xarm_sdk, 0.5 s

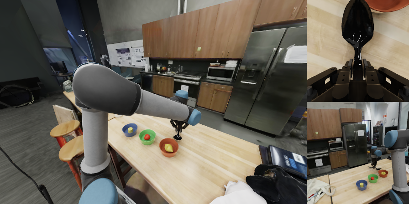R 546 -115 49, 0 0 -100, -20 98 0, 18. Camera -36 -260 576, 77 46 -44, 50 -87 -5
arm.set_servo_cartesian([546.2, -115.2, 49.3, 179.7, -0.1, -168.5])
arm.set_gripper_position(181)

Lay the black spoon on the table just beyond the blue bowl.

arm.set_servo_cartesian([548.0, -116.4, 86.9, 180.0, 0.3, -168.5])
arm.set_gripper_position(0)
